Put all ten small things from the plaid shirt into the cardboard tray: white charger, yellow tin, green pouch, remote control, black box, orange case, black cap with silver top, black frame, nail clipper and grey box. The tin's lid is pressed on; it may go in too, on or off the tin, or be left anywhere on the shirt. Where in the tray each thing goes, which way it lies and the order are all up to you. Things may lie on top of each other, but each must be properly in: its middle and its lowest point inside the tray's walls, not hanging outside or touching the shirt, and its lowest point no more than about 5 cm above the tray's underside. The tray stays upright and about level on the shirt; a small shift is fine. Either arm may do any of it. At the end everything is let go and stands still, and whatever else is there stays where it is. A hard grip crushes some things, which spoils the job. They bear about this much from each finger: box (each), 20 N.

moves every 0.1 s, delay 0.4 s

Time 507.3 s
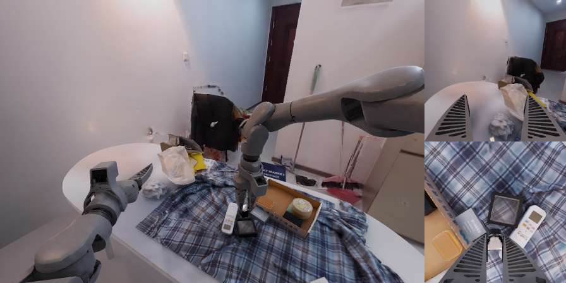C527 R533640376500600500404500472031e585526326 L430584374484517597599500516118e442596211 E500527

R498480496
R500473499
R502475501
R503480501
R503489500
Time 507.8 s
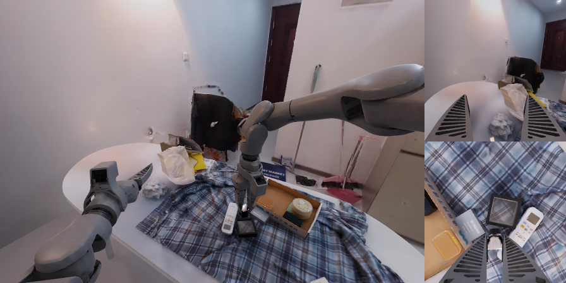C527 R531637374500600500404500472031e585524326 L430584374484517597599500516118e442596211 E500527

R503496500
R503500499
R502500499
R502500499
R502500499
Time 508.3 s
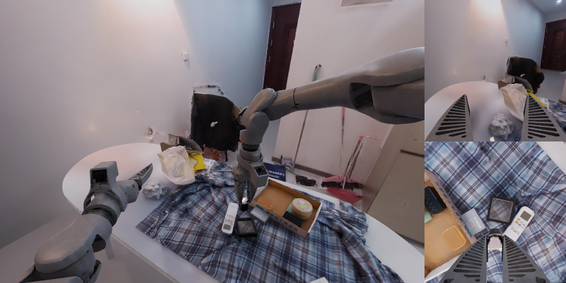C527 R531629375500600501404500472030e586519325 L430584374484517597599500516118e442596211 E500527

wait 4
R506494500500505500500
R511488500500510500500
R520485503501519500500
R527485503502525500500
R536490504502532500500
R539495504501536501500
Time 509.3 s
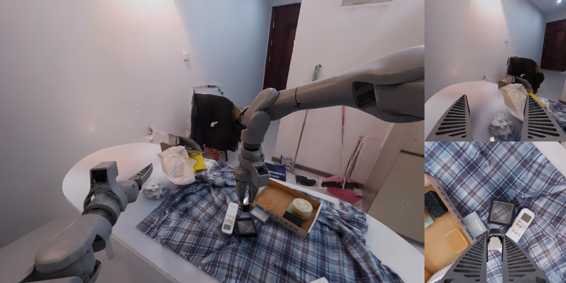C527 R534627373500600499402500478030e589518324 L430584374484517597599500516118e442596211 E500527

R541498504501537500500
R540498504501536500500
R535501503501532500500
R532504503501528500500
R521517502501519500500
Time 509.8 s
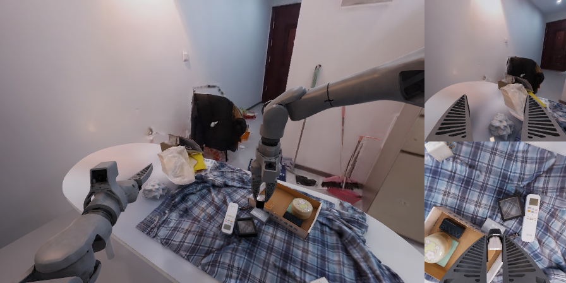C527 R551624374500600499405500532030e603513316 L430584374484517597599500516118e442596211 E500527

R513529502501511500500e502507499
R505533499500505500500e497510504
R501530500
R500520501
R501512501
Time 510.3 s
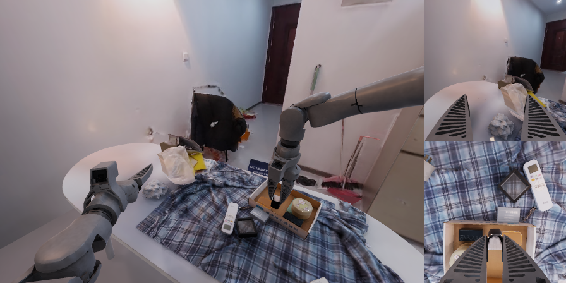C527 R564630375500600500425500567030e611514311 L430584374484517597599500516118e442596211 E500527

R502506502501500500514
R502504503501500500511
R502503502500500499507
R501502501
hold
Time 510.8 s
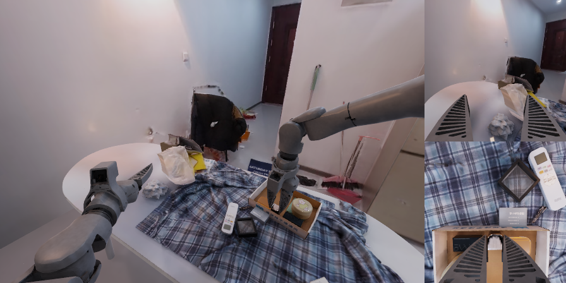C527 R563638374500600500426500568033e610517312 L430584374484517597599500516118e442596211 E500527

hold
hold
hold
hold
hold
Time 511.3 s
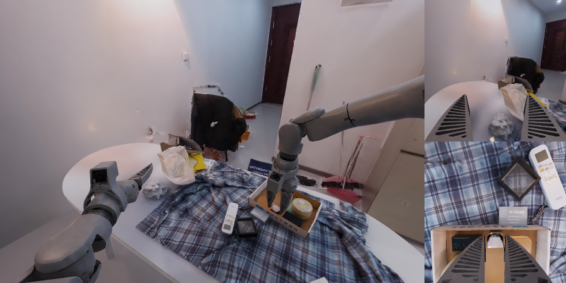C527 R564638374500600500426500568040e610517312 L430584374484517597599500516118e442596211 E500527

R497493500501502500500
R493486498501505500500
R479481492500514501540
R466479487500521501540
R457487482500528500533
R452494479500531499514
R455500478500531499507
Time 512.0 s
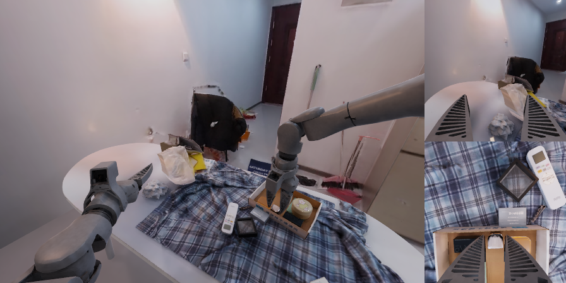C527 R560635373500600500433500574056e608516313 L430584374484517597599500516118e442596211 E500527

R458504476500529499500
R470505480499522499500
R481506484499515498500
R491504491499507499500
R498503495
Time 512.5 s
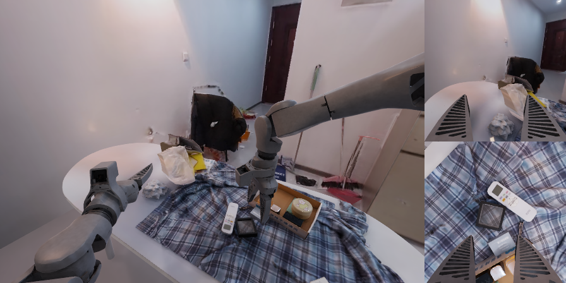C527 R537630364499600502480498598087e601515318 L430584374484517597599500516118e442596211 E500527

R500501498
hold
hold
hold
hold
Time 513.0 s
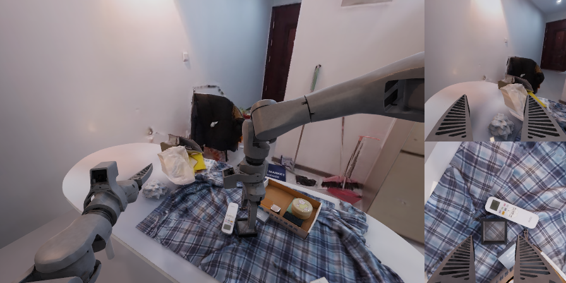C527 R532632360500600501492499600087e595520322 L430584374484517597599500516118e442596211 E500527

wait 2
R500508499
R500515499
R500524500
R500529501500499500500
R500527501
R500522501
R500513502
R500507502
R500503504501499500483
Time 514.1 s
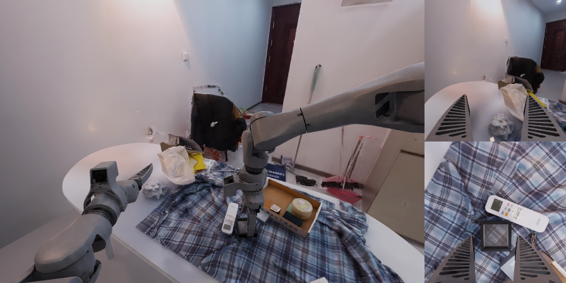C527 R532642359500600499492501600087e594524322 L430584374484517597599500516118e442596211 E500527

R500502504501499500483
R500501503501499500485
R500501502501499500494
R501500502501500500495
R501500502501500500495
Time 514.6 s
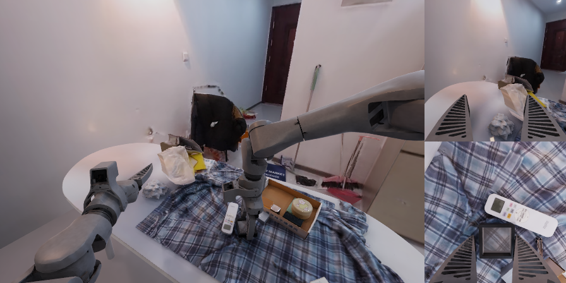C527 R532646359500600499492501600071e594527322 L430584374484517597599500516118e442596211 E500527

R502495501501500500505
R503490500
R504479500
R504471501
R502473502
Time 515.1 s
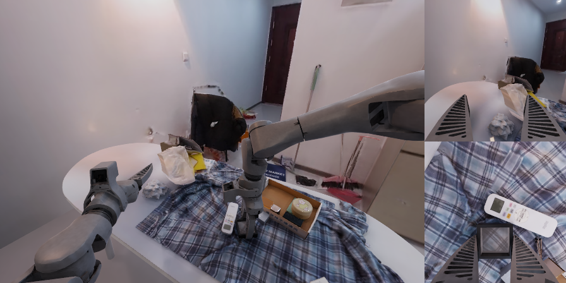C527 R532646359500600500492500600070e594526322 L430584374484517597599500516118e442596211 E500527

R500478503
R500487503
R500493502
R499496501
R499497501
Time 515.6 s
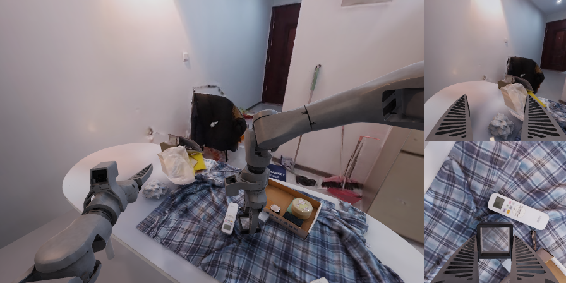C527 R533637358500600500491500600070e596522321 L430584374484517597599500516118e442596211 E500527

R499497502
R499497502
R499498501
hold
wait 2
R506495507500496500500
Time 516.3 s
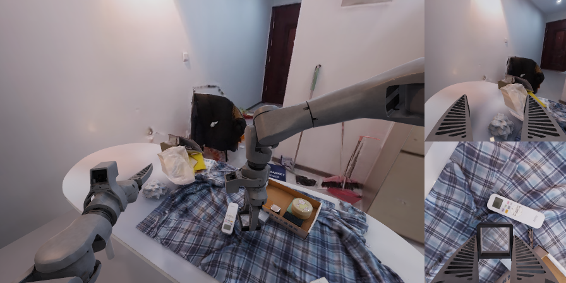C527 R533635359500600500492500600070e597519321 L430584374484517597599500516118e442596211 E500527

R512489513500493500500
R525487529501488500500
R533488539501483500500
R541492548501478500500
R546496552501476500500
R549500553500475500500
R550502551499475500500
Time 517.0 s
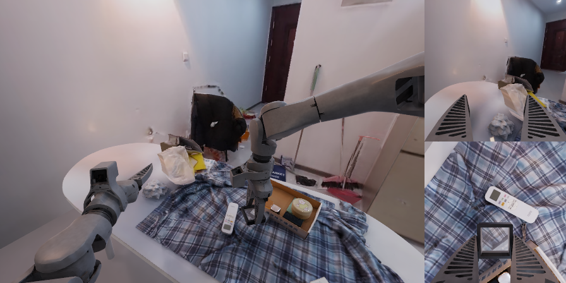C527 R542631368500600500476501597070e599517319 L430584374484517597599500516118e442596211 E500527

R547508543499477499500
R542510538499478499500
R529523525499484500500
R521536516499489499500
R510539504498494499500
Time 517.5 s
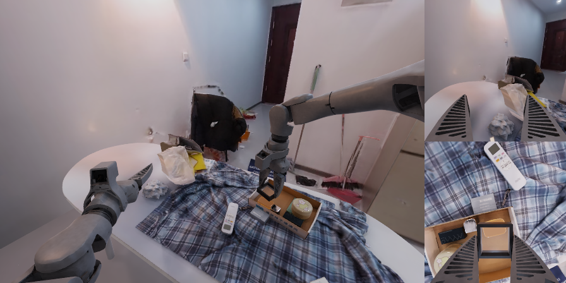C527 R564629395500600501438499579070e598523319 L430584374484517597599500516118e442596211 E500527

R501537496498497499500e467541501
R500528493e483524498
R501518493
R501508497499499500514
R501505498499499500510
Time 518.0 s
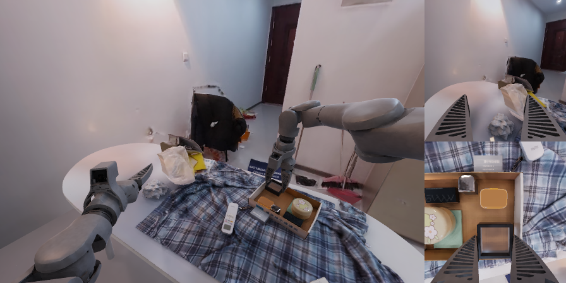C527 R573640404500600502427499568070e584541324 L430584374484517597599500516118e442596211 E500527

R501504498499499500507
R501503498
R502503498
R503503498
R501502498
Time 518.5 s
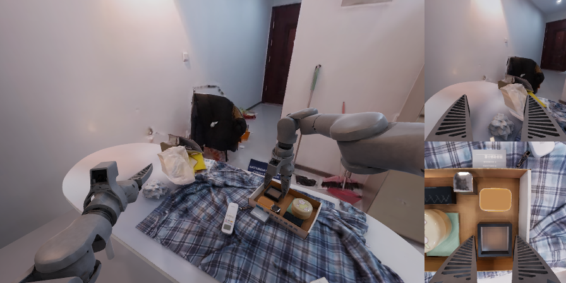C527 R572643403500600501426499568079e579546323 L430584374484517597599500516118e442596211 E500527

hold
hold
hold
hold
hold
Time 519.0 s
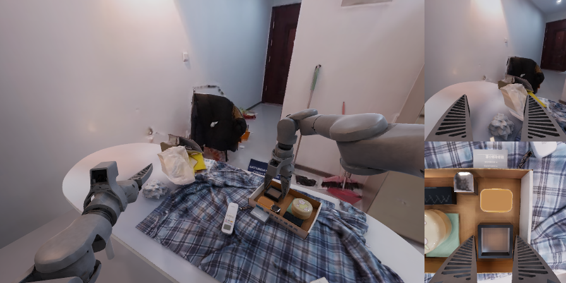C527 R572644403500600501426499567079e579547323 L430584374484517597599500516118e442596211 E500527

R500493500
R500485500
R493475497501499500500
R485468495501497501500
R476471489502495500479e547448493
R467476484502493500479e531456493
R455484479502491501489
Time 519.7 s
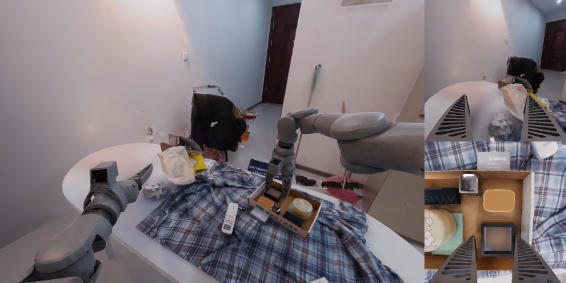C527 R571640401500600499425501566079e582542323 L430584374484517597599500516118e442596211 E500527

R448492475501490501500
R446496471501488500500
R444498469501487500500
R444498469501488500500
R446498471500488499500
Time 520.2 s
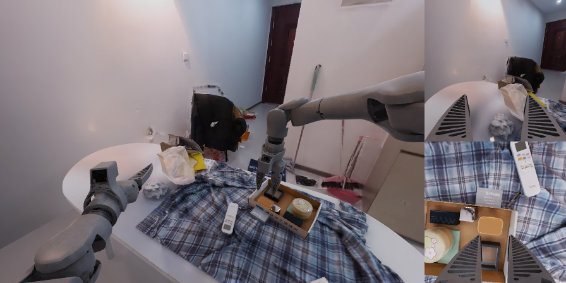C527 R553633391500600500417500555056e594526322 L430584374484517597599500516118e442596211 E500527

R451498475500489500500
R456498478501490500500e479487507
R469499484501494500500e483487505
R479498489500496500500
R490499495
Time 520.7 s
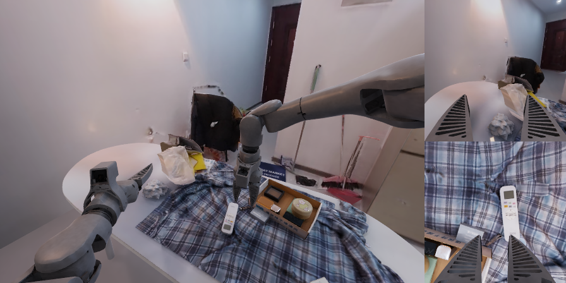C527 R527633375500600500407500536056e590520324 L430584374484517597599500516118e442596211 E500527

R496499498
hold
hold
hold
hold
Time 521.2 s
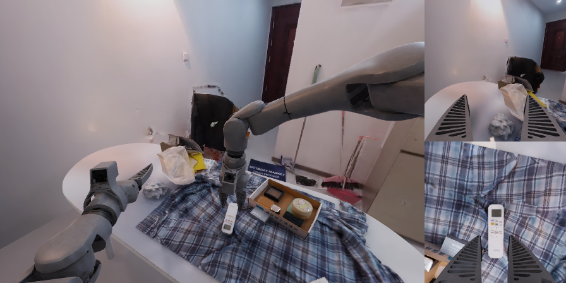C527 R518632371500600501405500530056e584518326 L430584374484517597599500516118e442596211 E500527

hold
hold
hold
hold
R500508500
R500515500
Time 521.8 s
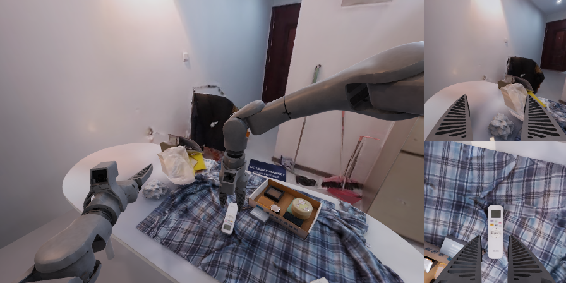C527 R518632370500600500405500530056e584518326 L430584374484517597599500516118e442596211 E500527

R501526499
R502532500
R502530499
R502525499
R502517499
R502511499
R502506500501500499484
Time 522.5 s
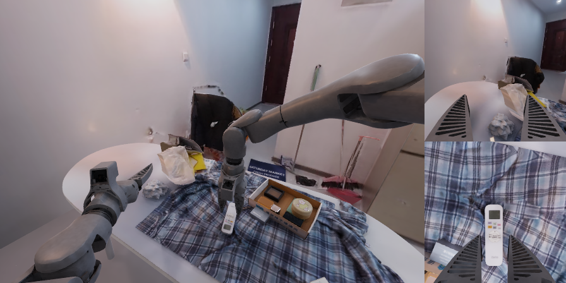C527 R517642371499600500405499530056e582522326 L430584374484517597599500516118e442596211 E500527

R502504500501500499484
R502503499500500499486
R502502500500499500494
R502502500500499500494
R502501499500500500495
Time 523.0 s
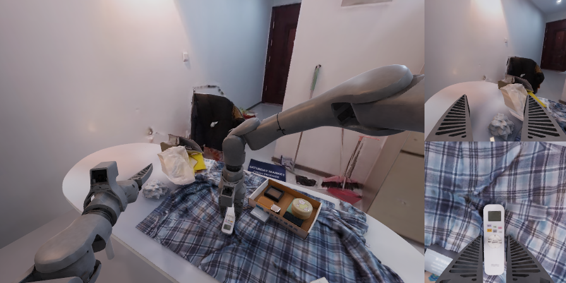C527 R517646371500600501405499531040e581525326 L430584374484517597599500516118e442596211 E500527

R502496499500500499505
R501491499
R501481500
R499472501
R498473502
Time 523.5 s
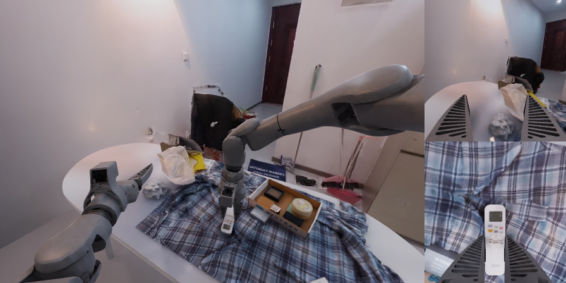C527 R517646371500600501405499530040e582525326 L430584374484517597599500516118e442596211 E500527

R498478502
R498487501
R497493500e499492500
R497496499
R498497500
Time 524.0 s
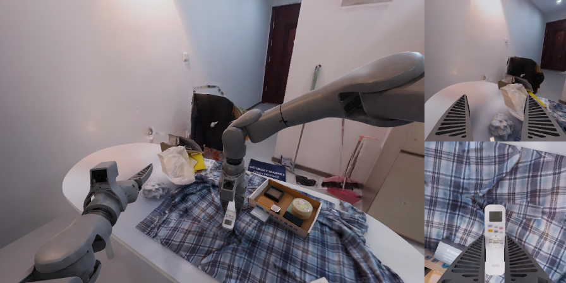C527 R519637371501600501405501530040e583520326 L430584374484517597599500516118e442596211 E500527

R498497500
R498498499
R499498500
hold
hold
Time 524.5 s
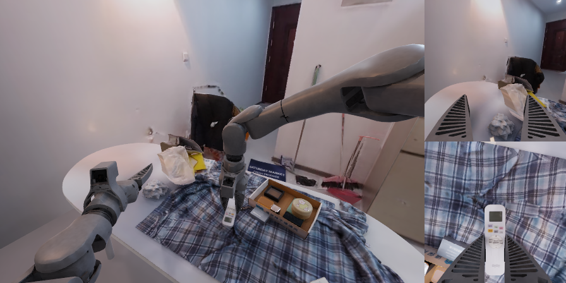C527 R518636371501600501405501530040e583518326 L430584374484517597599500516118e442596211 E500527

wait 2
R508495504500502500500
R516490508500504500500
R534488518500509500500
R547489525500512500500
R558494531500515500500
R563498532500517500500
